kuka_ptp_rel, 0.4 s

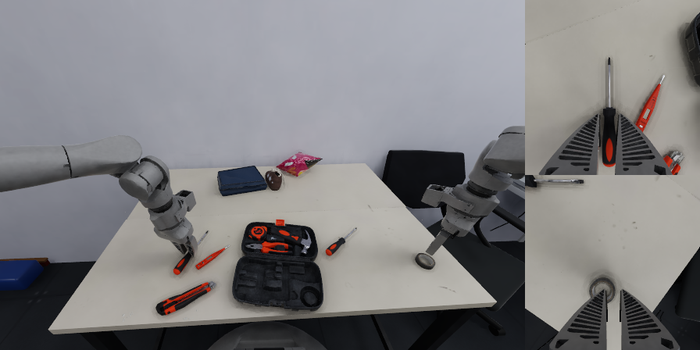R joints 28 -77 -118 -84 37 -51 52, 324 -530 53, 5 3 -100, 62 -79 1, 22. L joints -10 66 97 -104 -123 58 40, 342 260 29, 17 -6 -98, -33 -94 0, 29. Base. Camera -117 27 615, 85 -2 -53, -2 -100 0

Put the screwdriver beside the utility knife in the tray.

R: GRIP(22.2)
L: PTP_REL {A1 0.24, A2 -0.49, A3 0.11, A4 0.69, A5 -0.10, A6 -0.16, A7 -0.15}
L: GRIP(21.3)
